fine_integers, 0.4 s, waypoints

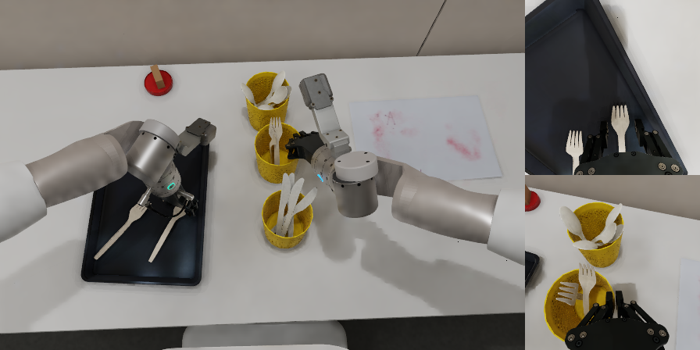R 530 -90 103, 66 23 -71, 32 -95 -2, 5. L 422 150 26, 1 -1 -100, -47 -88 0, 39. Camera 149 -10 852, 38 -1 -93, -3 -100 0
52975,-8987,10261,-27538,-4400,-11220,497,42200,14999,2562,30420,-7638,111,3859

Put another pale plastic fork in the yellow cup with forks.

52969,-8970,10262,-27528,-4403,-11217,0,41919,15056,1332,30429,-7634,51,3966
